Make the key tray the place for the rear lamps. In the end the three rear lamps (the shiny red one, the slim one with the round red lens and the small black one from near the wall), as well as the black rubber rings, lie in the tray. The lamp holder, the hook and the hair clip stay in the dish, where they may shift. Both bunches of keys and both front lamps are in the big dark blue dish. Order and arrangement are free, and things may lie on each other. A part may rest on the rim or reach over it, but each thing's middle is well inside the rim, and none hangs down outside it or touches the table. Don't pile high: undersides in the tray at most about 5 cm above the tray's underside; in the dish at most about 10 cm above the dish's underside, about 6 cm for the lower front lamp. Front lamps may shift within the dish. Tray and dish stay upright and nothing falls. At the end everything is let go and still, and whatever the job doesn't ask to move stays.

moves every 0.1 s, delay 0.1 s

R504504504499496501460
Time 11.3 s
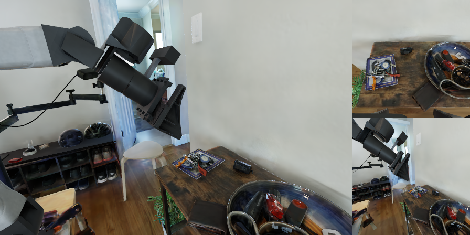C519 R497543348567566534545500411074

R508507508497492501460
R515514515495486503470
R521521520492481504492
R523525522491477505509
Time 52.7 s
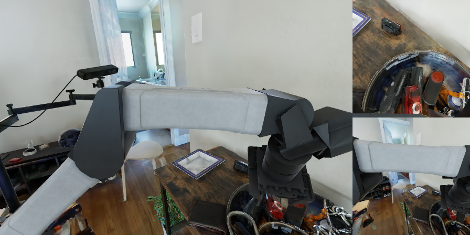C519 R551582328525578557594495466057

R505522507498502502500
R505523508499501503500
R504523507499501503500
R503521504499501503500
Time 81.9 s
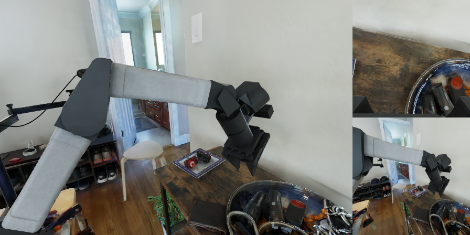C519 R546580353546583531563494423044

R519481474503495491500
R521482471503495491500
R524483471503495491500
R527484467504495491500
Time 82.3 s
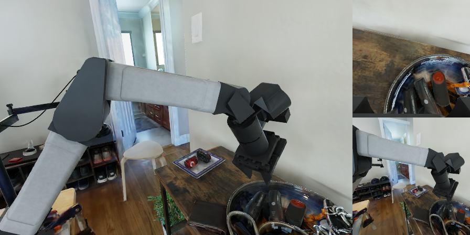C519 R550579342548581533564493423044

R521490475503495493500
R519505476502496496500
R517514482501495497500
R518516486502495497500
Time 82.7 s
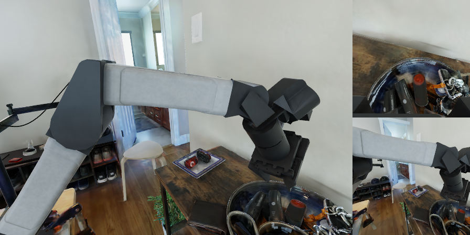C519 R557576333553577535564491424044

R517513489502495497500
R517506491502496495500
R516501493502497494500
R513501495502498495500
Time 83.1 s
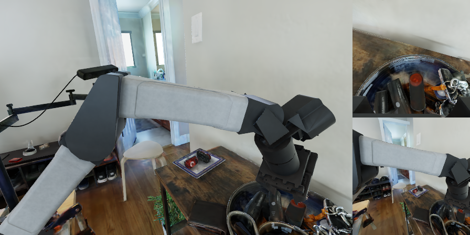C519 R560583331550578537566493425044

R513502498501498495500
R512504500501498496500
R511504501501498496500
R511504500501498496500
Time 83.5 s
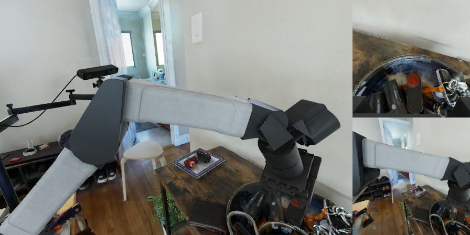C519 R562585330551578537566492425044

R511501500501498495500
R510499499501498495500
R509496499501498495500
R508496498501499496500
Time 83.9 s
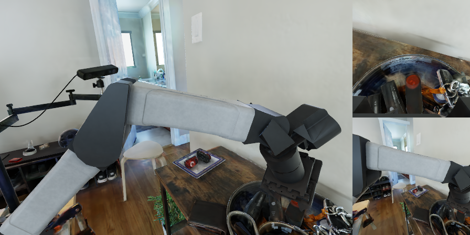C519 R563587330551578537566492425044

R507497498501499496500
R507497498501499496500
R506497499501498497500
R503499500
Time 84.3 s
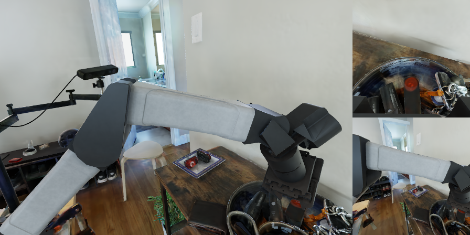C519 R564586331553576538566491426044

hold
hold
hold
R501499498
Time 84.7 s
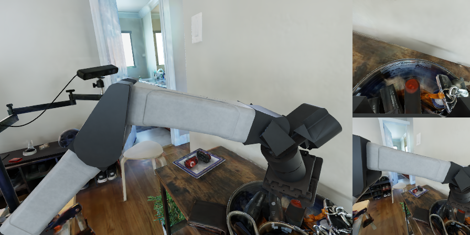C519 R564586331553576539568491427044

R501499498
hold
hold
hold
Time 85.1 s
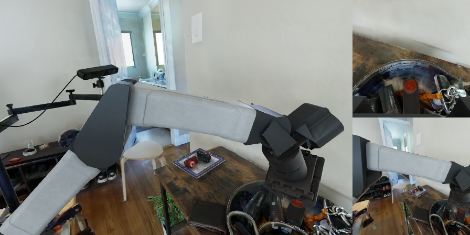C519 R565586331553575539568490427044

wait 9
R504507504501500499500
R510512508501498499500
R515517511
R517517512501498498500
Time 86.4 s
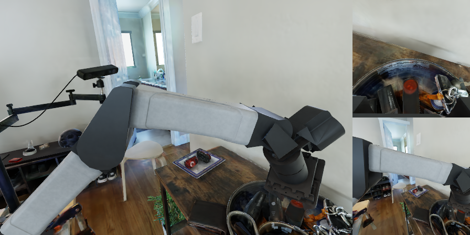C519 R566588331553575539568491427044

R511511510
R510506511501499498500
R511502513501499497500
R512501513501499496500
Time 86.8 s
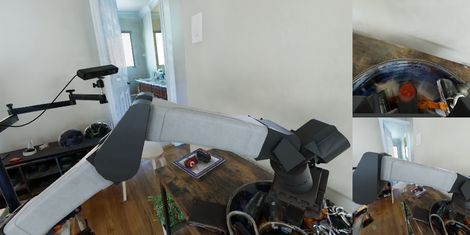C519 R569594332552576540568491427044

R508502511
R507504510
R507506510
R508508510
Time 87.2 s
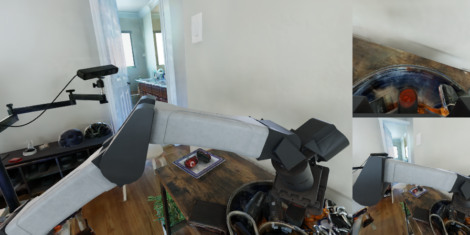C519 R571594333553575540568490428044

R508511510
R505511509
R502511508
R499512507
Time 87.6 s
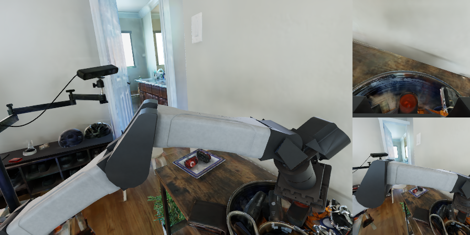C519 R574594334555573541568489428044

R499512507
R499512507
R499512507
R499512507
R498512505
R496512503500500503500
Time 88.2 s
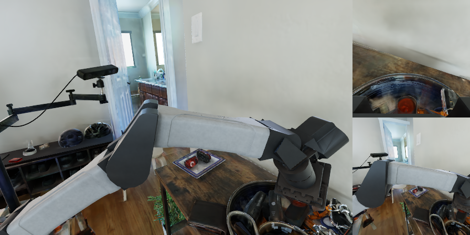C519 R575594335556572541568488428044

R496512502500500504500
R495512502500500504500
R494512501500500504500
R493512501500500504500
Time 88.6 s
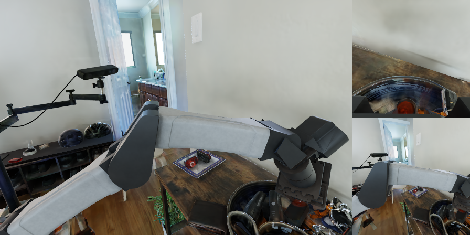C519 R575594336557572541568488428044

R493512501500500504500
R491502499500500504494
R489493498499500505494
R484488494498500506500
R481482487496500506500
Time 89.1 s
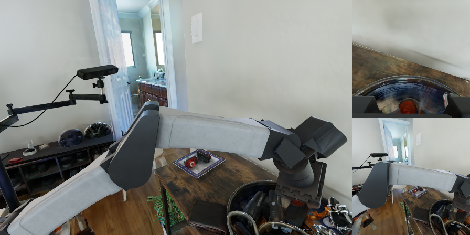C519 R574595337554573542569491428037

R487478485496501502500
R495474487
R499472489498500497500
R499472489498500497500
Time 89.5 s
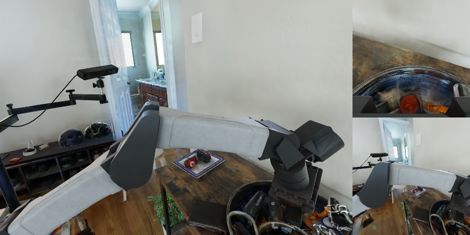C519 R570597336549577540569494428037

R499471489498500497500
R500471489498501496500
R500472491499500496500
R503473494500500495500
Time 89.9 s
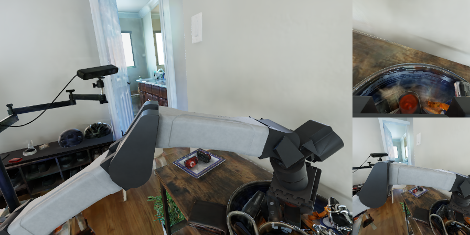C519 R568596336547579539570494429037

R506477496500500495500
R507485498501501495500
R505493500501500497500
R505498501
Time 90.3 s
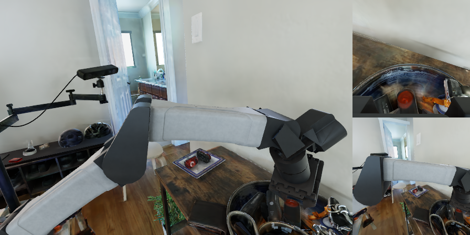C519 R568591334549578539569492428037

R504499501
R504499501
R504499501
R503500501
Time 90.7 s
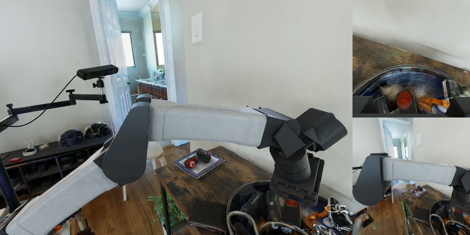C519 R569590334550577539569491428037

R502500501
hold
hold
hold
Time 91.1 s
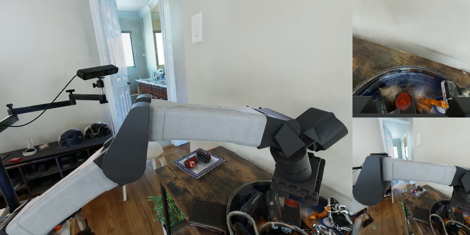C519 R569590334551577539569491428037

hold
hold
R500502501
R499504500
R499504500
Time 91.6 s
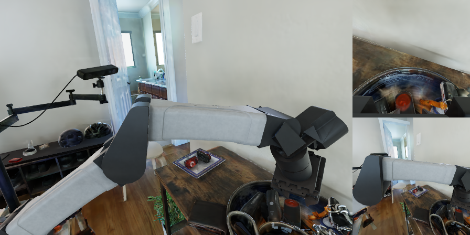C519 R570589334551576539569490429037

R499504500
R499504500
R498504500500498500505
R498504501500496500505
R497504501500494499500
R496504500500493499500
R495505501500492499500
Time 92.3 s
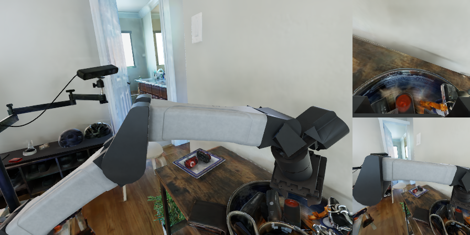C519 R570589335551576542571490431042

R495502501500492499500
R497498502500492498500
R497497502500491497500
R496498502501491497500
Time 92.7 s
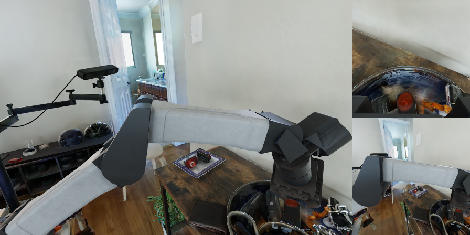C519 R569591335548575545576490436042

R496499502501491498500
R496500503501492498500
R498499504500492497500
R500504507500494498500
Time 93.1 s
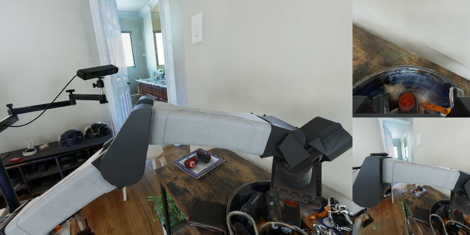C519 R568592335546574549580490441042

R501508507500496499500
R501511508
R501512506
R501515506
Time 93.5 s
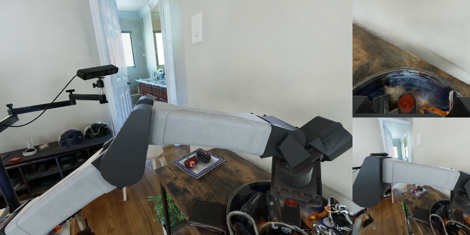C519 R569591335546572551582488443042

R501518506
R501520507
R501520508
R501516508
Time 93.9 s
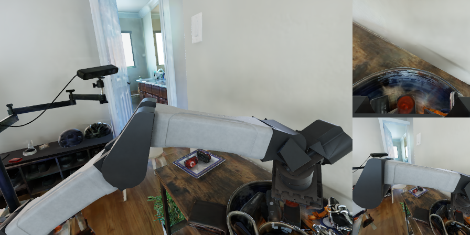C519 R570594336546572552582488443042

R501512507
R501511507
R500511507
R499511507
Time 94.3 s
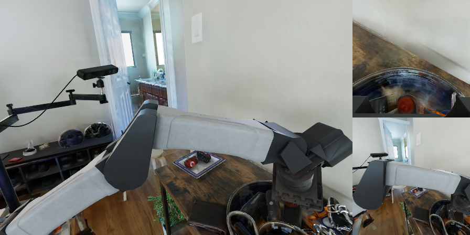C519 R570594336546572552582488443042

R499511507
R499510506
R498509504
R498507501
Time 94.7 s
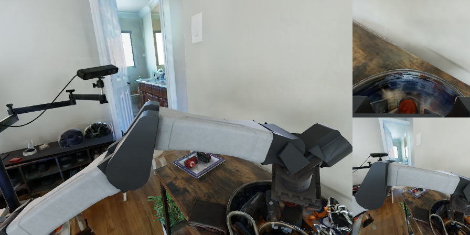C519 R570596337546572552582488444042

hold
R499500497
R499500497
R499500497
R499500498
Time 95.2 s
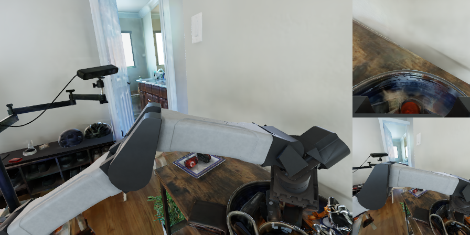C519 R570597338545572552582489445042

R499499498
R499499498
hold
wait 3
R499499500500500500460
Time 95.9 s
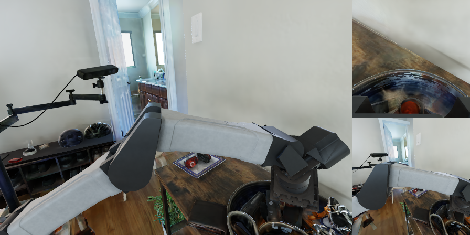C519 R570597338545573552582488444042

R499499500500500500460
R499499500500500500467
R500499500500500500467
R500499500500500500467
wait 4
R502495504500500499490
R505491508500499498490
R508488511501500497490
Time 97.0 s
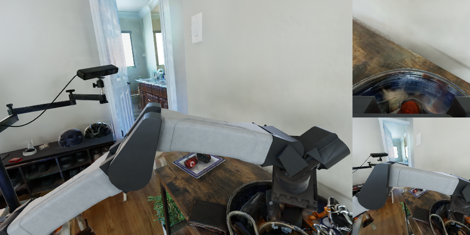C519 R570597338545573552582489444034

R511485514501500495490
R512485516501499495490
R512487517501499495490
R511474513501500493490
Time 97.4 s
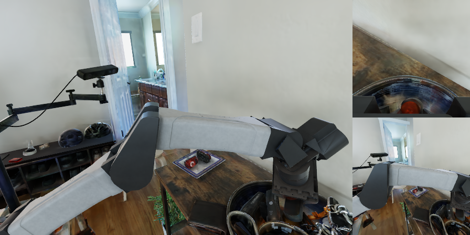C519 R572593340547571552582487444034

R507463509502500492490
R504449508502500490490
R503430508503501487490
R494427518503502487490
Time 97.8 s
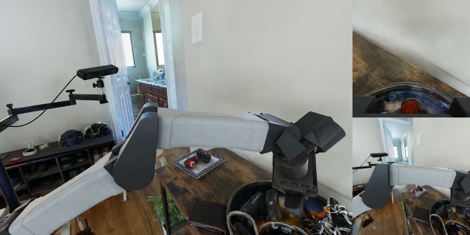C519 R572590342548570552582486444034

R487430528502503487490
R484442534502504488490
R483460540502505491490
R483476538502506494490
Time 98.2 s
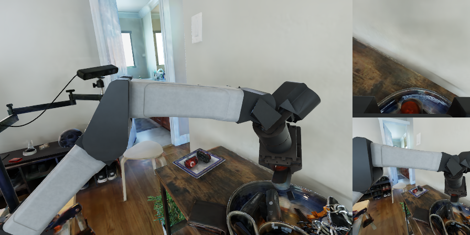C519 R565575348553568551580482442034

R482486535502508496490
R489486524502507496490
R489482523502508495490
R488476526503508493490
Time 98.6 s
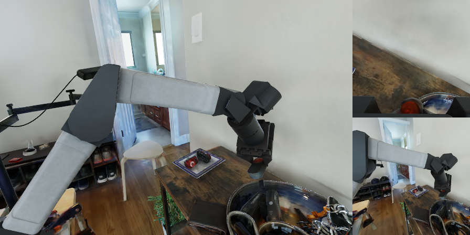C519 R556578359552571548578484440034

R483475531503509494490
R488474528503506493490
R488475531503506493490
R485480530503507495490
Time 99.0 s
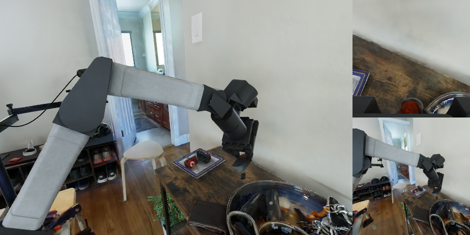C519 R549577367553572545575484436034

R480483530503509496490
R485482526503507496490
R484481528504507496490
R484480528504508496490
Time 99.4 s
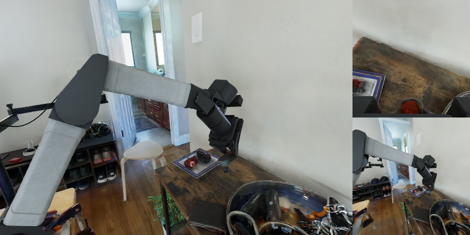C519 R541579376554574541572485433034

R480482530504509496490
R484482526504507496490
R482485528504507496490
R482487528504508497490
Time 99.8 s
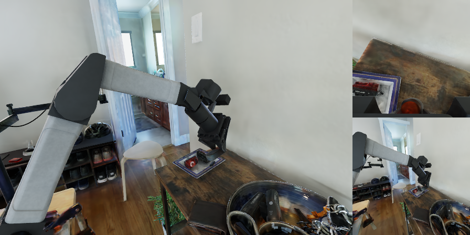C519 R533579384555575538569485429034

R479489530504509498490
R484487525504507497490
R486499522504506498490
R489511516503507498490
